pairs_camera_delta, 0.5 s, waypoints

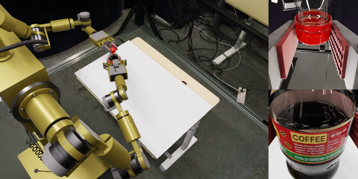R -116 -169 1347, -20 -54 82, 98 -16 13, 62. L -117 -218 1282, 54 50 -67, 83 -44 34, 30. Camera 1263, 1 -59 -81

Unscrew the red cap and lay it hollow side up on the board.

R: position x=+0 y=-3 z=-2 rotation rx=+0.1 ry=-0.3 rz=+0.1 grip=-40 | L: position x=-1 y=+0 z=-3 rotation rx=+0.3 ry=-8.8 rz=-12.8 grip=-12
